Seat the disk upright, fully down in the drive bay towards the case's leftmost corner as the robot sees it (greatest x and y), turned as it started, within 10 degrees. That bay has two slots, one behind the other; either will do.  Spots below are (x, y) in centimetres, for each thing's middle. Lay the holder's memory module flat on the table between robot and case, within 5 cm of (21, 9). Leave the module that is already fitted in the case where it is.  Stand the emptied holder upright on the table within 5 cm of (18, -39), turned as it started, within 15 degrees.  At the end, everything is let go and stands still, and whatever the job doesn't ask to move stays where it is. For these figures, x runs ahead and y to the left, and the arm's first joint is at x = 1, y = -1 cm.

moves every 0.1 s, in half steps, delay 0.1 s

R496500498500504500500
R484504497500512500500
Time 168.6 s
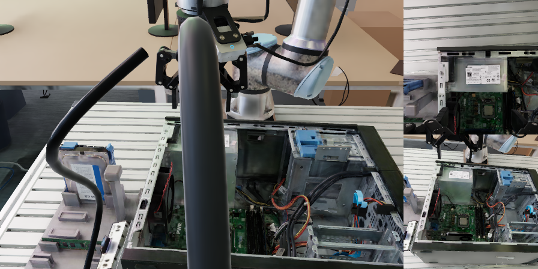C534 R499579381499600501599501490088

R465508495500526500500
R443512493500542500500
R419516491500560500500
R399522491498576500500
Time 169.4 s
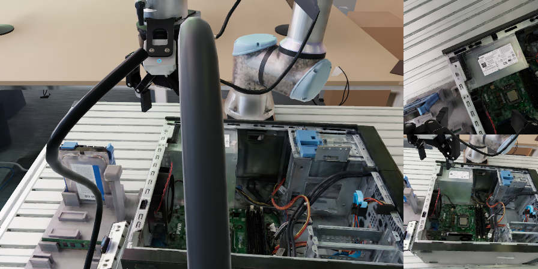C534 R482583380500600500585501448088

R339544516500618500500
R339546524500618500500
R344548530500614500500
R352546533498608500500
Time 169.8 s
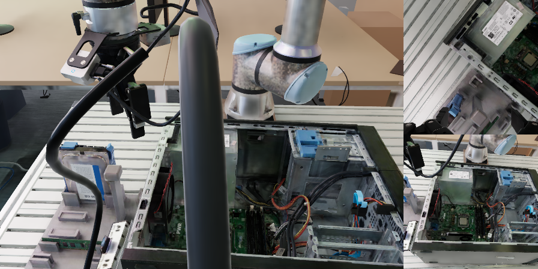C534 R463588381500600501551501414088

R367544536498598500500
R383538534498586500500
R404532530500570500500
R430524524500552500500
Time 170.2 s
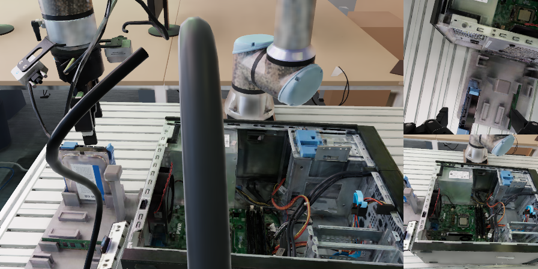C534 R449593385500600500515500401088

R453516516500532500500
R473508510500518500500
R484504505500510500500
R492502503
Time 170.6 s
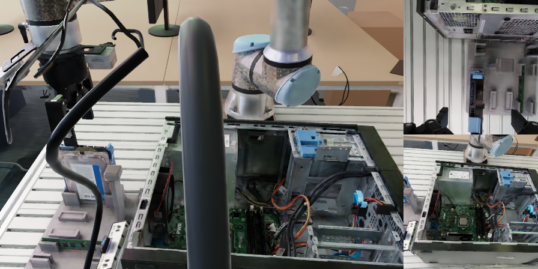C534 R441596388500600500494500400088

R494500501
hold
hold
hold
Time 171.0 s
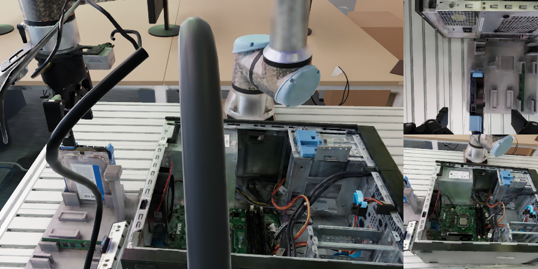C534 R440596388500600500493500400088

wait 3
R500524500
R500566502500502500500
R502586504
R504578504
R504556504
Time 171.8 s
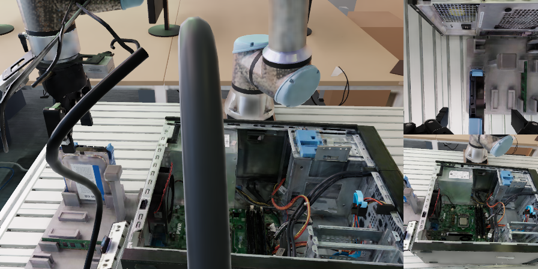C534 R439601388500600500492500400088

R504534502
R502518502
R502508502
hold
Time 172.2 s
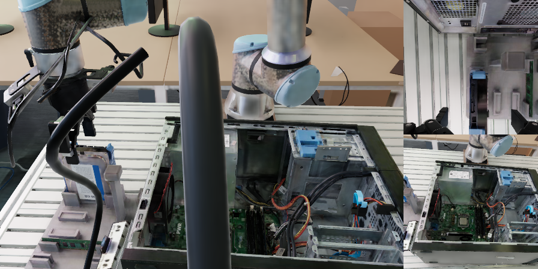C534 R440607388500600500492500400088

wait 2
R502496500
R502496500
R502496500
R500496500
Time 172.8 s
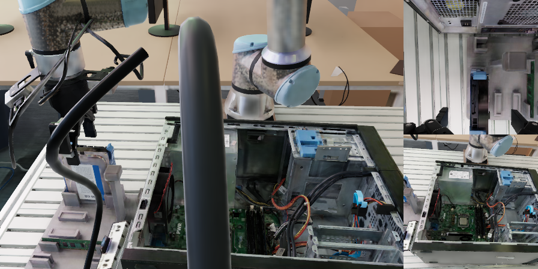C534 R440608388500600500492500400088

R500496498
R498496498
hold
hold
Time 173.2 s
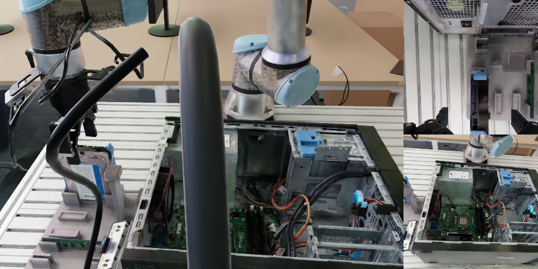C534 R440607388500600500492500400088

hold
R500500498500500500460
R500500500500500500460
R500500500500500500460
hold
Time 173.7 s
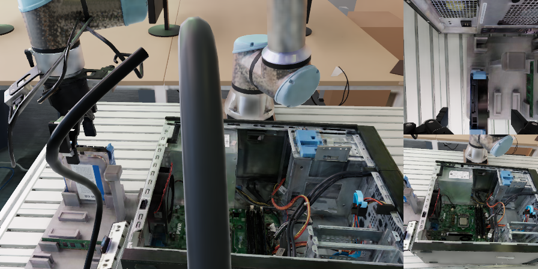C534 R440607388500600500492500400079

R500502500500500500460
R500502500500500500460
R500502500500500500460
R500502500500500500460
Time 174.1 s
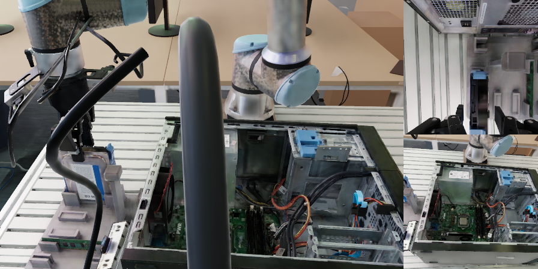C534 R440607388500600500492500400047

R500502500500500500467
R500502500500500500473
R500502500500500500473
R502502500500500500473
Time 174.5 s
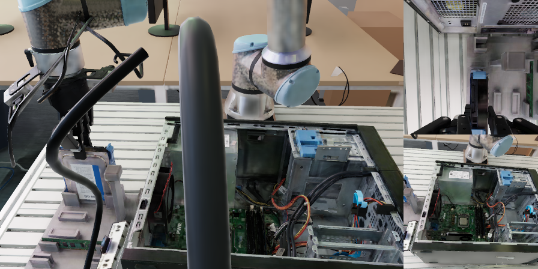C534 R440607388500600500492500400027

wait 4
R502490500
R502478502
R502466502
R500454500
R498448500
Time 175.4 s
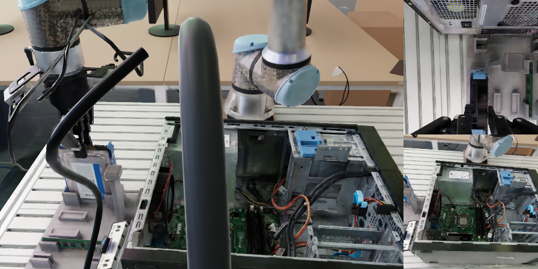C534 R440606388500600500492500400027

R498446500
R498446500
R500444500
R500456500
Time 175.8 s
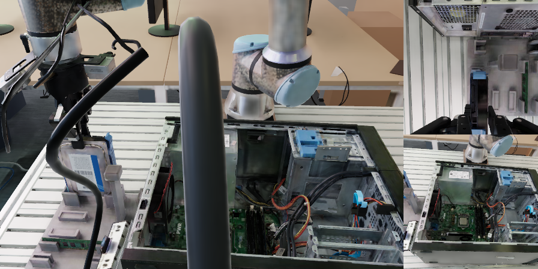C534 R440600388500600500492500400027

R500468500
R500480500
R498488500
R498492500
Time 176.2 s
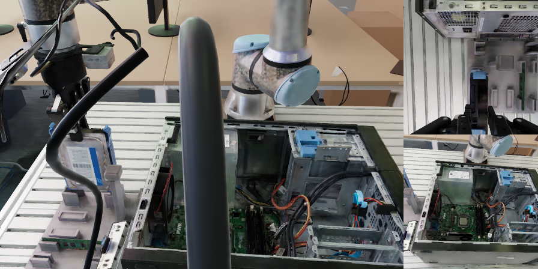C534 R440596388500600500492500400027

R498498500
R498500500
hold
hold
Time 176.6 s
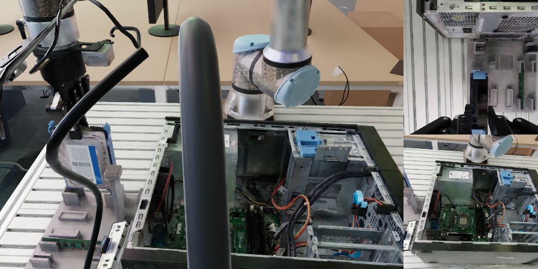C534 R440595388500600500492500400027

R500480498
R506424495
R518352494
R536290497
R550262502
R553288507
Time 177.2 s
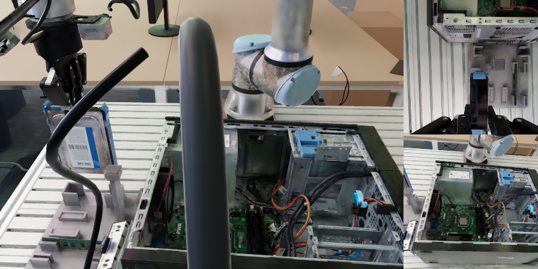C534 R441580388500600500492500400027

R543348508
R529406506
R516452505
R508478501
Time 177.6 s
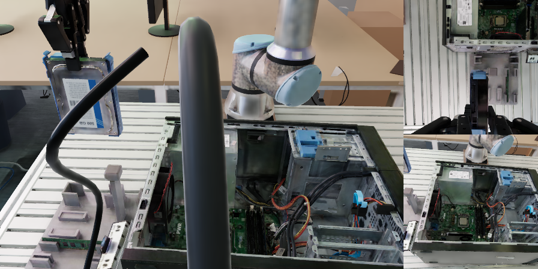C534 R447559388500600500492500400027

R504490500
hold
hold
hold
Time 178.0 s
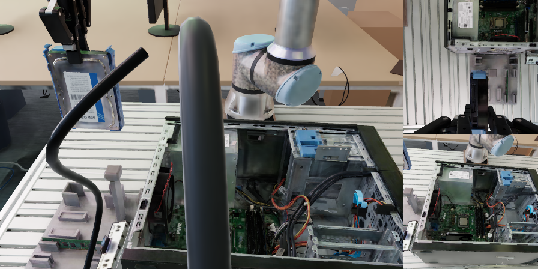C534 R447557389500600500492500400027

hold
R507502489
R527502464
R558504427
R600504383
R649506343
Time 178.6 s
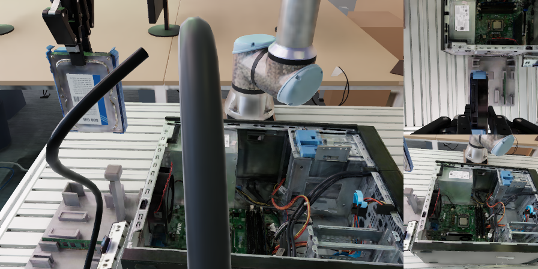C534 R451557385500600500492500400027

R699506312
R668506349
R705506342
R741508343
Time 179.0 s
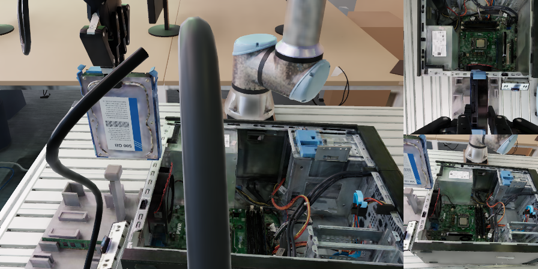C534 R470557365500600500492500400027

R700506376
R740508377
R769510386
R719508415
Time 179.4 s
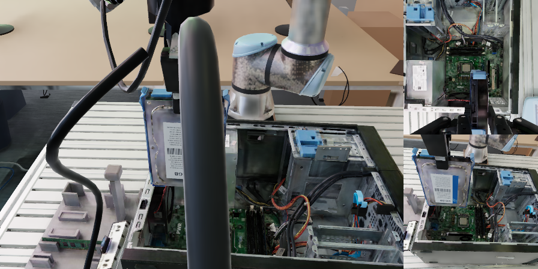C534 R497557348500600500492500400027

R746510422
R754510438
R701508457
R702508466
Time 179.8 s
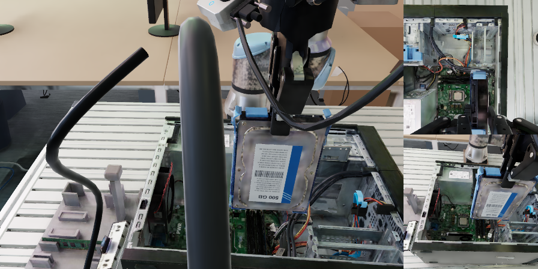C534 R526558338500600500492500400027

R679508479
R645508487
R602506493
R562506497
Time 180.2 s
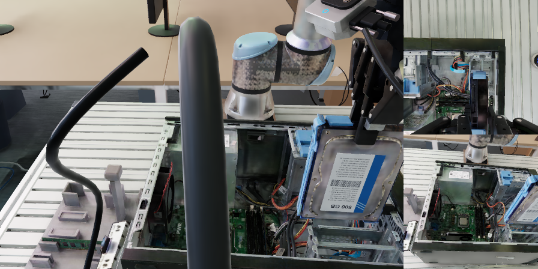C534 R548559335500600500492500400027

R532504497
R516504497
R506504497
R502504498
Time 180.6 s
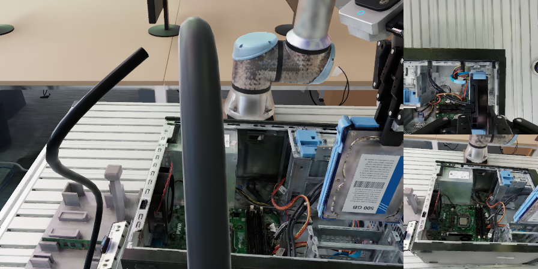C534 R554559335500600500492500400027

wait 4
R500514500
R502526500
R502536502
R502542502
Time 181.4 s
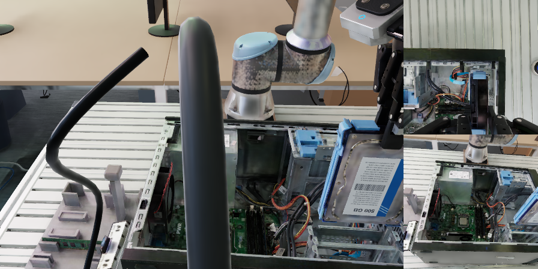C534 R554560334500600500492500400027

R502540502
R500536502
R500534502
R500532502
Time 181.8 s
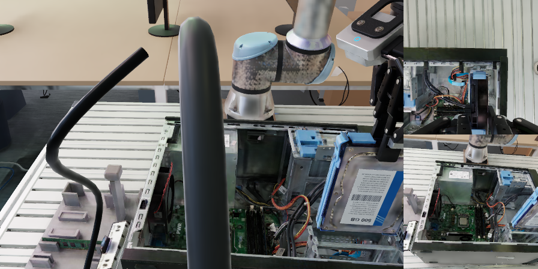C534 R554564334500600500492500400027

R500532502
R500530502
R500530502
R500530502
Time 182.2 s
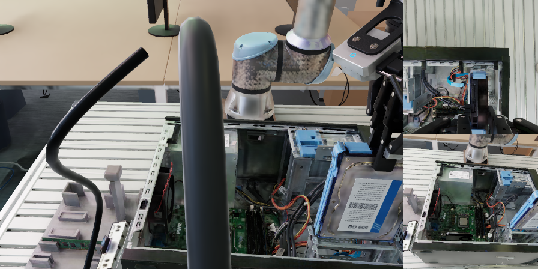C534 R554569335500600500492500400027

R500536502
R500540502
R500546502
R500548502
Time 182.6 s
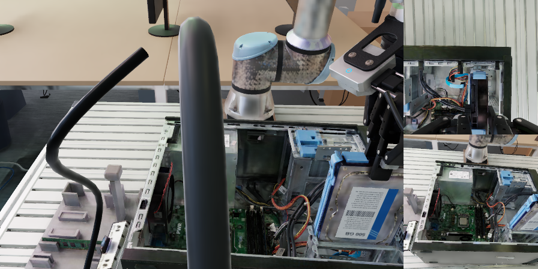C534 R554573335500600500492500400027

R500550502
R500550502
R500546502
R500546502
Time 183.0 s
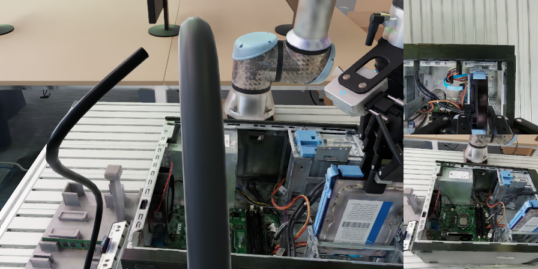C534 R554578335500600500492500400027

R500548502
R500548502
R500550502
R500550502
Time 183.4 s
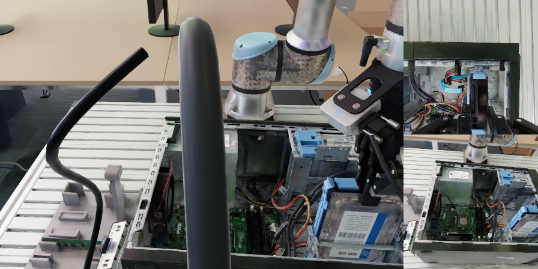C534 R554584335500600500492500400027

R500548502
R500546502
R500536502
R500532502
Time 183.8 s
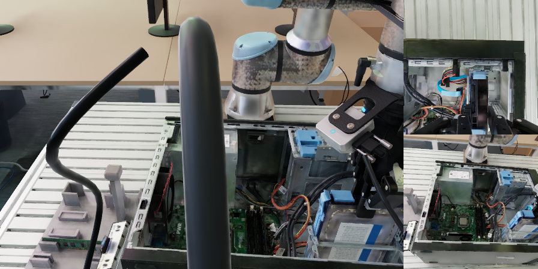C534 R554590335500600500492500400027

R500530502
R500528502
R500528502
R500526502
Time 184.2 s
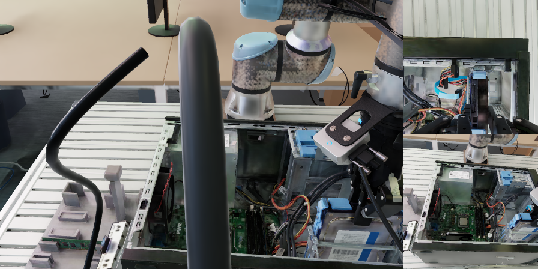C534 R554593335500600500492500400027

R500524502
R500522502
R500520502
R500520502
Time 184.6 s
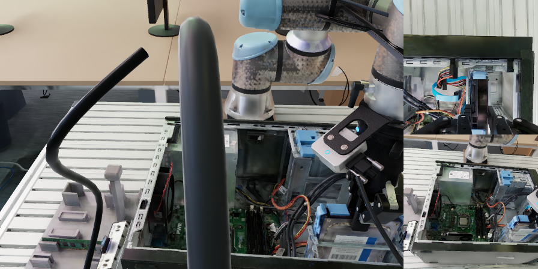C534 R554596335500600500492500400027

R500518502
R500516502
R500514502
R500512502
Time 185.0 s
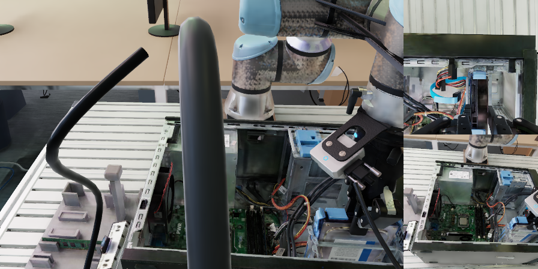C534 R554598335500600500492500400027

R500512502
R500510502
R500510502
R500510502
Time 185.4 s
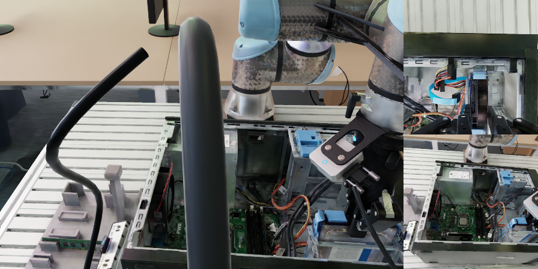C534 R554599335500600500492500400027

R500510502
R500510502
R500510502
R500510502
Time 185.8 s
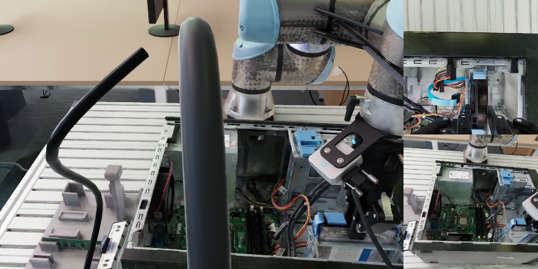C534 R554600335500600500492500400027

R500510502
R500510502
R500508502
R500506502
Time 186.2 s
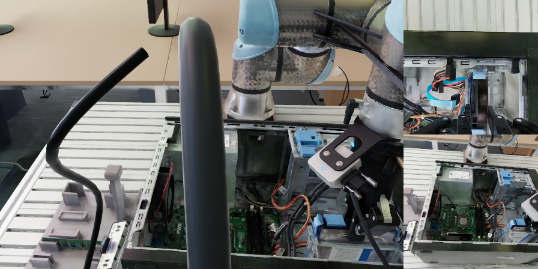C534 R554601335500600500492500400027

R500504502
hold
hold
hold
R500500502500502500514
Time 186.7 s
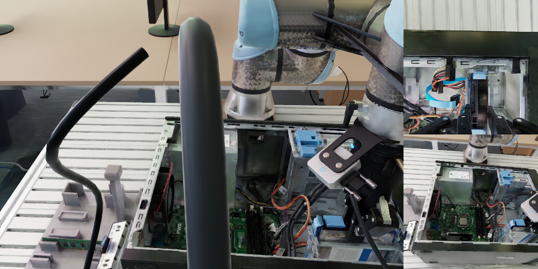C534 R554602335500600500492500400027

R500500502500502500509
R500500502500502500509
R500500500500500500509
R500498500500500500505
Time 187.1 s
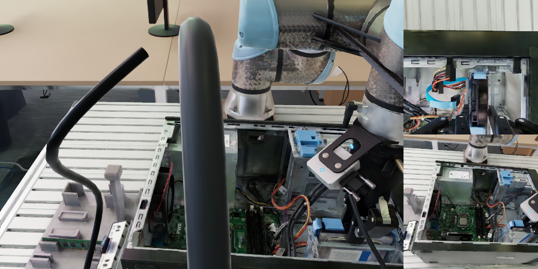C534 R554602335500600500491500400031

hold
hold
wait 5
R500486498
R500474498
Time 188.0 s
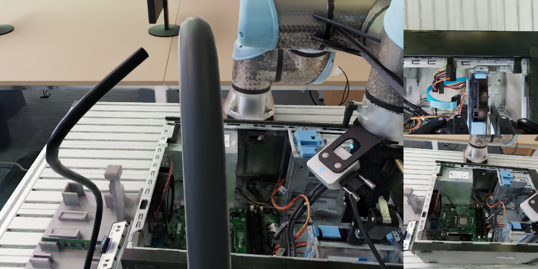C534 R554602335500600500491500400036

R500464500
R500458500
R500454500
R500452500
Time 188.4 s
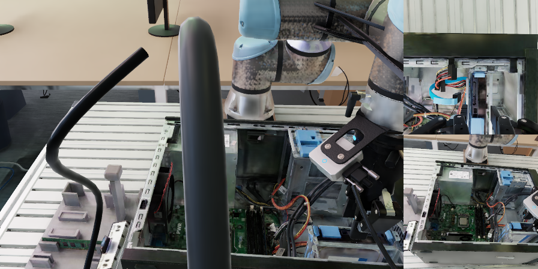C534 R554599335500600500491500400036

R500452500
R500458500
R500470500
R500480500
